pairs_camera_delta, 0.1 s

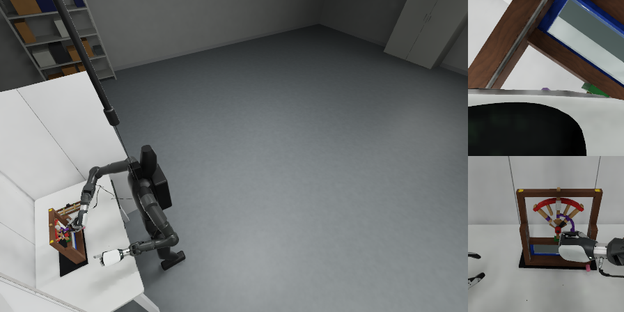R -1177 516 1621, -89 46 -9, 46 88 -9, 16, tips -57 135 171, -53 173 165, -41 122 106, -58 127 97, -85 124 93. L -879 647 1495, -88 19 43, -45 -5 -89, 46, tips -5 119 188, -5 185 181, 5 124 115, 24 130 113, 45 130 116. Camera 1692, 0 -70 -72

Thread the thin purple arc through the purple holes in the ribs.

R: position x=+0 y=-2 z=-2 rotation rx=+2.5 ry=-1.2 rz=+1.0 grip=-16 thumb thumb_x=+0 thumb_y=-1 thumb_z=+0 | L: position x=+0 y=+0 z=+0 grip=+5 thumb thumb_x=+0 thumb_y=+0 thumb_z=+0 index index_x=+0 index_y=+0 index_z=+0
